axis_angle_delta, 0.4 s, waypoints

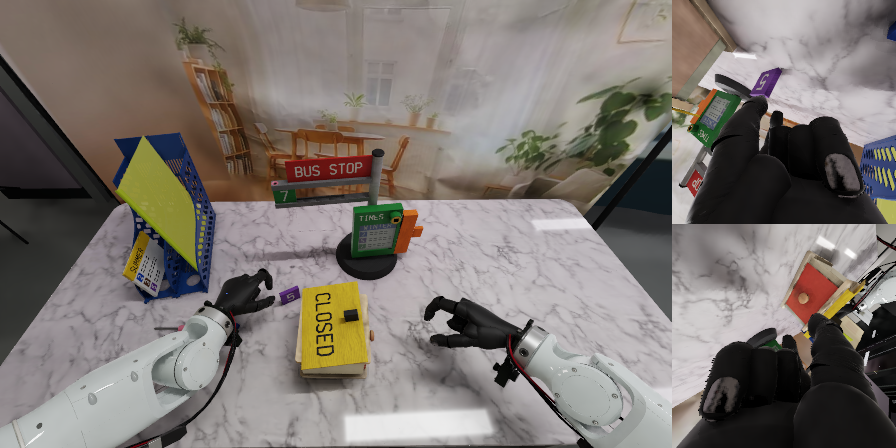R 339 -207 125, -3 97 -24, -98 2 17, 37, tips 13 -113 201, 16 -163 199, -3 -121 122, 12 -123 89, 27 -118 103. L 456 146 68, 32 -79 -52, 92 40 -4, 19, tips -9 125 213, -17 150 198, -22 118 121, -8 119 114, 8 117 107. Camera 90 -12 704, 68 0 -73, 0 -100 0

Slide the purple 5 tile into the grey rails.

right position: 0.0 0.0 0.0; rotation: -0.35 -0.29 -0.89 0.1; gripper: 4.0; thumb: 0.1 0.0 0.0; index: 0.0 0.1 0.0
left position: 1.3 -3.5 -4.5; rotation: 0.28 0.36 0.89 0.7; gripper: 2.2; thumb: 0.0 0.0 0.0; index: 0.0 -0.1 0.0; middle: 0.0 0.0 0.0
